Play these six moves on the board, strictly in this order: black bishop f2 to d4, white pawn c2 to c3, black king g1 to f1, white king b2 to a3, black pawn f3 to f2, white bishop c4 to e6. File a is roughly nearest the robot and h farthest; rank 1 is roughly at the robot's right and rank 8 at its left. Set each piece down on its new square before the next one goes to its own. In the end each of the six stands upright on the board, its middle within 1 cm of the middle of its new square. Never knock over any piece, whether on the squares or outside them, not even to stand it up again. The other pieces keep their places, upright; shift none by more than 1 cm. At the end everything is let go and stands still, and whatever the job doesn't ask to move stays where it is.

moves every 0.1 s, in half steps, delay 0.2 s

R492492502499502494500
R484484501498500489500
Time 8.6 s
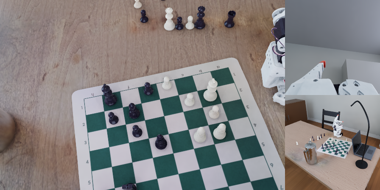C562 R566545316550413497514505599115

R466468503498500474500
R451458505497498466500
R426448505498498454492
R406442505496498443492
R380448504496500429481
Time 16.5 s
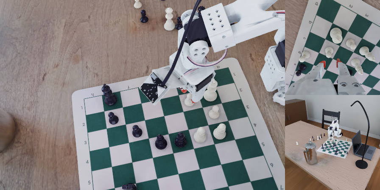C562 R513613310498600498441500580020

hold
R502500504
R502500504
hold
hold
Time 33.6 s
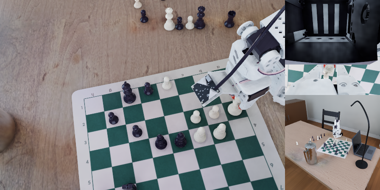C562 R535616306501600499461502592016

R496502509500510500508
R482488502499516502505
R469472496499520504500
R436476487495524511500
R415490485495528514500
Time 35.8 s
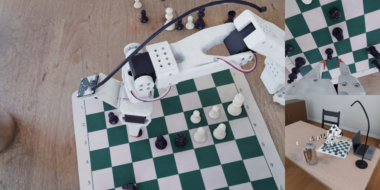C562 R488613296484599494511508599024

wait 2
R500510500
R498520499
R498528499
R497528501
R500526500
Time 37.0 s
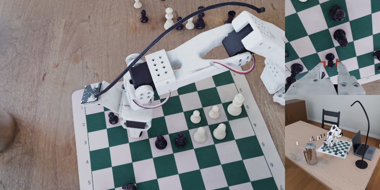C562 R487619297484599494512508599015

hold
hold
hold
R500502500500500500489
R500502500500500500489
R500500500500500500491
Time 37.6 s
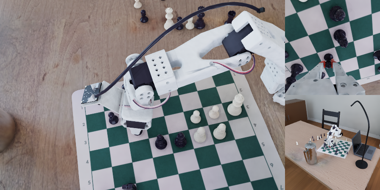C562 R487619297484599494512508599010

R500500500500500500491
R500500500500500500491
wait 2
R496482509499504502491
R492462519499508504491
R488470531499512504491
R485482536498514506491
R494500533501514498491
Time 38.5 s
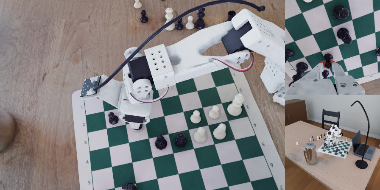C562 R487617299484599495516508598010

R499506526501510496491
R499502512
hold
R498496499
R498496499
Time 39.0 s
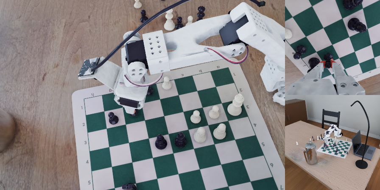C562 R485617306484599496524508597010

hold
hold
hold
R496504499499500504491
R488508499500500507491
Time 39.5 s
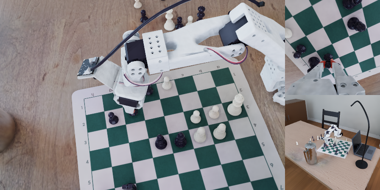C562 R485616305484599496524508597010

R497516498500500500491
R506520499
R504514501
R503506499
R499494502499500502514
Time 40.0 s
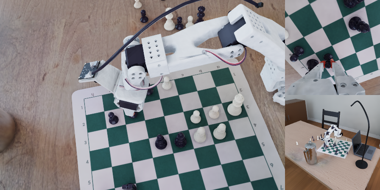C562 R485619305483598496524508597010

R498488506499502504508
R518474495502486501505
R535458481504470498500
R558448472506450499500
R578444469507438500500
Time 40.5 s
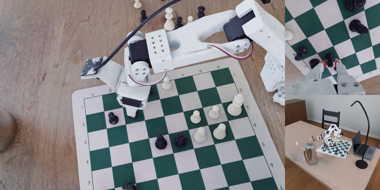C562 R487616306483598496521508597017

R583464468508430503504
R584488466508422506500
R585504469507422505505
R581504471507426505500
R559508478506444502500
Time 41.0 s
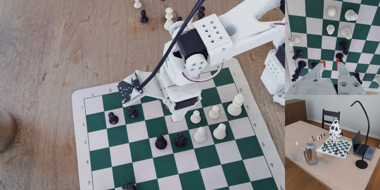C562 R507607298485599493463501593020

R537512485503460502500
R518508491501478503500
R508502496499492502500
hold
hold
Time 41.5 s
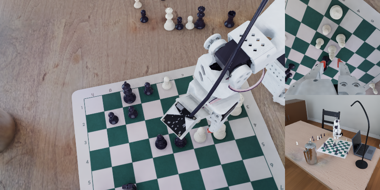C562 R518609294487599492433498574022

hold
R501512498501496498500
R503526499502496497500
R503538499
R503544499
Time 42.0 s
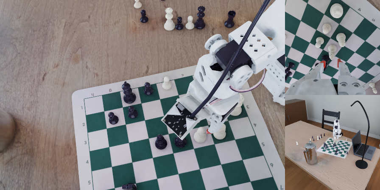C562 R517610294486599491433497574022

R503536499
R504526501
R503514499501498498491
R503506499501498498491
R503504499501498498493
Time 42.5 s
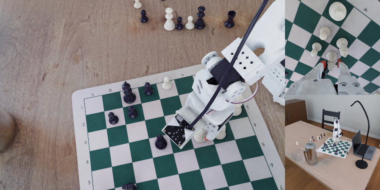C562 R517618294487599491432498574021

hold
hold
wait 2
R503502499500498500493
R502500501500498500493
R502500501501500498494
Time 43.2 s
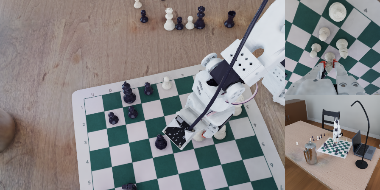C562 R517618294487599491432498573014

R502500501501500498494
R500500500500500500494
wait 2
R498470499499500502490
R495438497497500505490
R484430481495496507490
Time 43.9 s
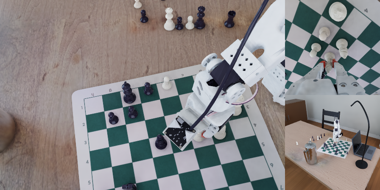C562 R518618294489599492431498572013

R477440467498490503490
R467470446499484502490
R455494428498482503490
R454520422499482502490
R454534422499484502490
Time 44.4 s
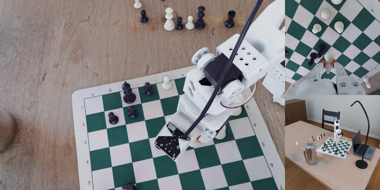C562 R513607286489599491425498566013

R465536439499490502490
R473528455498494503490
R486512478
R494498491
R497492498
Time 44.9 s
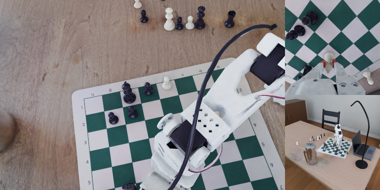C562 R505616271490599490418498558013

R497492498
R498494499
R497494498
hold
R498496499
hold
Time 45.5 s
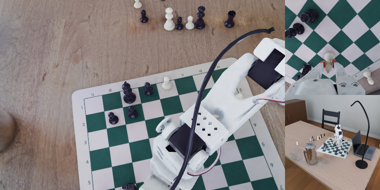C562 R504616271490599489418498557013

hold
R493508507500508500490
R486516512498514499490
R489518509500510500490
R493516507
R498512506
R498508503
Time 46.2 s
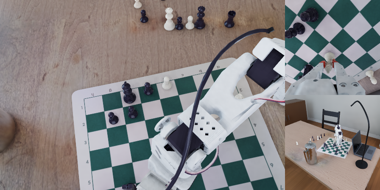C562 R503617271489599489419497559013

R494500505500504500514
R488494506499506502508
R500474514499506502505
R512456521
R522434525498502503505
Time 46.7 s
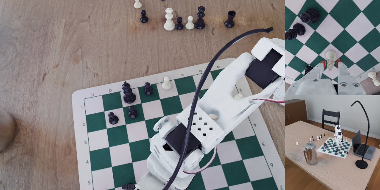C562 R503617272488599489420497560021

R528422529498502503505
R525430520497500505500
R520446506497494505500
R512474501
R503492499
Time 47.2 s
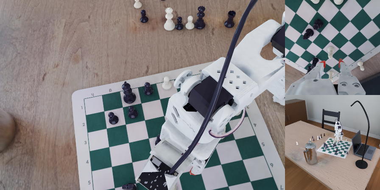C562 R508600277486598487420497560024

hold
hold
hold
hold
hold
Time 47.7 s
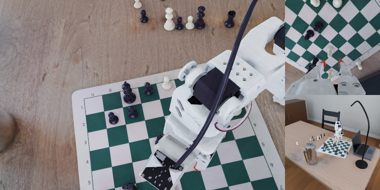C562 R509598277486598486420497560024

hold
hold
hold
hold
hold
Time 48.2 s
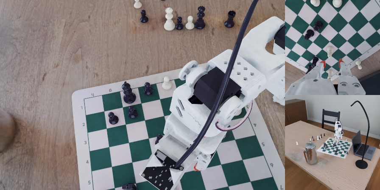C562 R509598277485598486420496560024

hold
hold
hold
hold
hold
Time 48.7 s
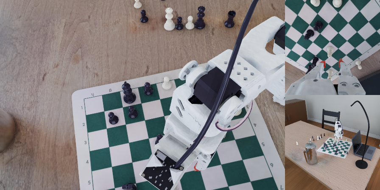C562 R509598277485598486420496560024

done
